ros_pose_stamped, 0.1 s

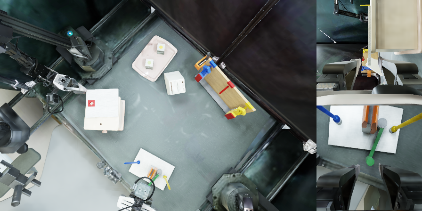R -261 -155 83, 29 2 -96, 39 -91 10, 34. L -120 334 113, 31 -95 0, 0 0 -100, 32. Camera -29 -15 885, 11 10 -99, 69 -72 0
right_pose: {position: {x: -0.2615, y: -0.1554, z: 0.0831}, orientation: {x: 0.967, y: 0.206, z: 0.148, w: 0.020}}
right_gripper: {position: 0.0337}
left_pose: {position: {x: -0.1203, y: 0.3342, z: 0.1127}, orientation: {x: -0.114, y: 0.699, z: -0.698, w: 0.111}}
left_gripper: {position: 0.0320}

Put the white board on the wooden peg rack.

right_pose: {position: {x: -0.2614, y: -0.1554, z: 0.0830}, orientation: {x: 0.967, y: 0.206, z: 0.148, w: 0.020}}
left_pose: {position: {x: -0.1181, y: 0.3254, z: 0.1114}, orientation: {x: -0.117, y: 0.699, z: -0.696, w: 0.114}}
left_gripper: {position: 0.0319}
